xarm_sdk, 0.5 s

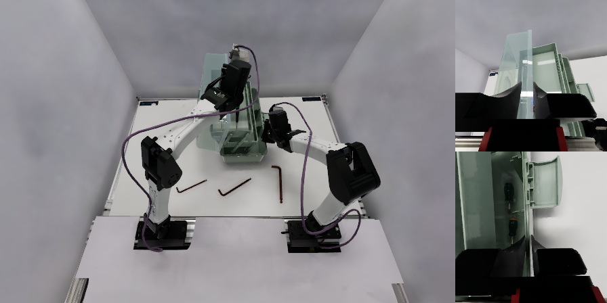R 411 -135 97, 73 18 -66, 1 -97 -25, 10. L 499 37 341, 96 9 -26, 2 -96 -27, 26. Camera -119 23 854, 51 2 -86, 0 -100 -2
right.set_servo_cartesian([410.8, -134.5, 96.8, -159.3, -45.1, -14.2])
right.set_gripper_position(100)
left.set_servo_cartesian([498.6, 36.5, 340.7, -134.0, -67.9, -42.8])
left.set_gripper_position(268)

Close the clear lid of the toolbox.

right.set_servo_cartesian([411.3, -135.8, 96.7, -159.8, -45.6, -14.4])
right.set_gripper_position(377)
left.set_servo_cartesian([496.8, 36.6, 341.5, -133.7, -67.6, -42.9])
left.set_gripper_position(420)
